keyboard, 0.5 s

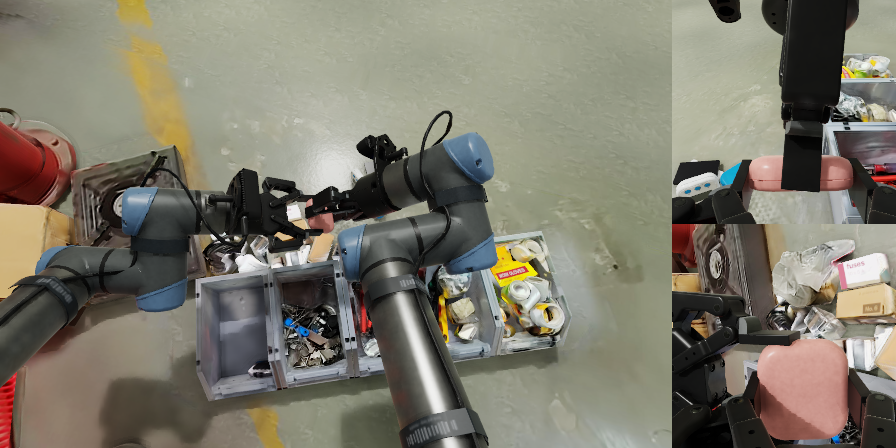R -29 674 262, -73 68 -2, 67 73 10, 57. L -38 669 260, 90 42 14, 16 0 -99, 65. Camera 912, 0 94 34, 100 0 0

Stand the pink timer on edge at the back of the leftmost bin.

R> d17 r14 w2 e1 l1 z30 L> a1 s2 x39
